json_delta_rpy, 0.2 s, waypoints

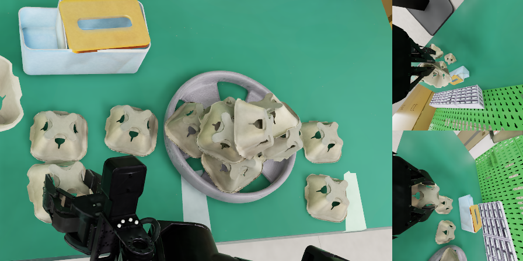R 401 114 129, 78 27 -56, 17 -96 -21, 61. L 398 271 325, 50 -40 -77, 67 -39 64, 12. Camera 149 203 887, 39 -35 -85, -13 -93 33

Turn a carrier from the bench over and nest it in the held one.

{"right": {"position": {"x": 8.1, "y": -25.1, "z": 47.1}, "rotation": {"roll": 19.1, "pitch": 3.2, "yaw": 0.0}, "grip": 0.45}, "left": {"position": {"x": -0.3, "y": 0.0, "z": -0.3}, "grip": 0.00}}
